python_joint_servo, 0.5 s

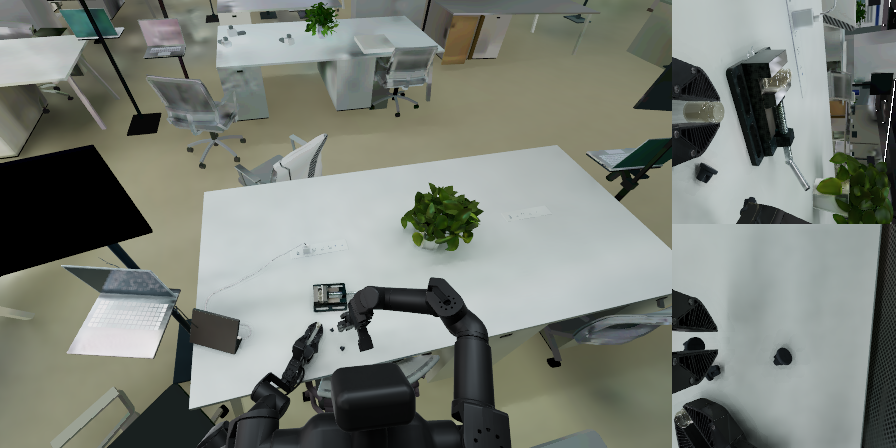R joints -93 -18 122 -82 30 -26 36, 446 11 56, 14 19 -97, -28 95 15, 18. L joints -3 33 -45 -79 27 -21 8, 472 114 15, 88 -43 -21, -44 -90 0, 21. Camera -50 78 1301, 65 -3 -76, -3 -100 2
right.servo_j([-1.620, -0.318, 2.138, -1.430, 0.531, -0.455, 0.633])
right.gripper.move(0.018)
left.servo_j([-0.053, 0.569, -0.785, -1.381, 0.476, -0.363, 0.140])
left.gripper.move(0.021)

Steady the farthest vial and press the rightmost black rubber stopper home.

right.servo_j([-1.502, -0.483, 2.019, -1.471, 0.500, -0.355, 0.450])
right.gripper.move(0.000)
left.gripper.move(0.000)
